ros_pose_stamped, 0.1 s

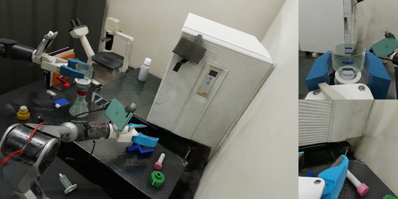R 405 -416 232, 78 -60 -18, -58 -80 17, 60. L 399 -75 367, 41 -91 -1, -91 -41 -1, 63. Camera -253 -536 786, 83 21 -51, 40 -87 29
right_pose: {position: {x: 0.4049, y: -0.4159, z: 0.2315}, orientation: {x: 0.744, y: -0.184, z: 0.587, w: 0.260}}
right_gripper: {position: 0.0600}
left_pose: {position: {x: 0.3992, y: -0.0750, z: 0.3668}, orientation: {x: 0.594, y: -0.387, z: 0.594, w: 0.380}}
left_gripper: {position: 0.0632}

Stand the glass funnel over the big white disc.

right_pose: {position: {x: 0.4051, y: -0.4157, z: 0.2318}, orientation: {x: 0.745, y: -0.184, z: 0.587, w: 0.259}}
right_gripper: {position: 0.0607}
left_pose: {position: {x: 0.4009, y: -0.0743, z: 0.3700}, orientation: {x: 0.598, y: -0.389, z: 0.590, w: 0.377}}
left_gripper: {position: 0.0225}
